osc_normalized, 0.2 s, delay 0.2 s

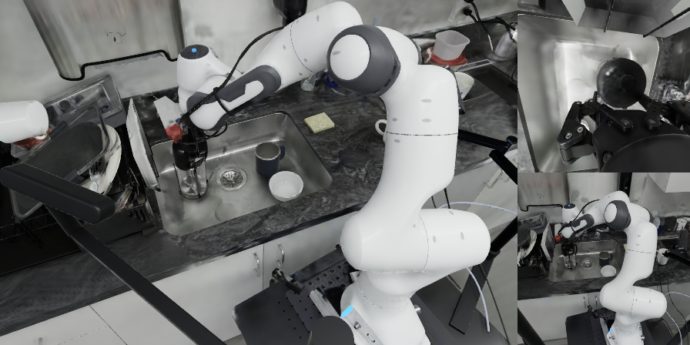R 635 185 211, 8 7 -99, 99 -9 7, 88. Camera -153 403 997, 57 -32 -75, -49 -87 0

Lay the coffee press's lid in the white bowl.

[-0.001, -0.023, 0.014, 0.000, 0.000, 0.000, -0.98]
